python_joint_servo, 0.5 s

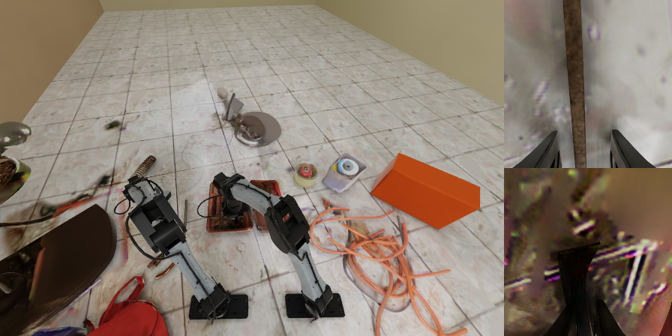R joints 42 128 105 -66 0 28, 323 122 36, 0 0 -100, 23 -97 0, 14. L joints 41 129 102 -62 0 46, 324 452 13, 0 0 -100, -8 -100 0, 34. Camera -66 76 841, 64 -3 -77, -1 -100 3
right.servo_j([0.726, 2.242, 1.829, -1.157, 0.001, 0.492])
right.gripper.move(0.014)
left.servo_j([0.724, 2.256, 1.772, -1.085, 0.005, 0.799])
left.gripper.move(0.034)

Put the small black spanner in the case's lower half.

right.servo_j([0.725, 2.243, 1.842, -1.165, 0.001, 0.491])
right.gripper.move(0.029)
left.servo_j([0.726, 2.260, 1.767, -1.082, 0.001, 0.802])
left.gripper.move(0.000)
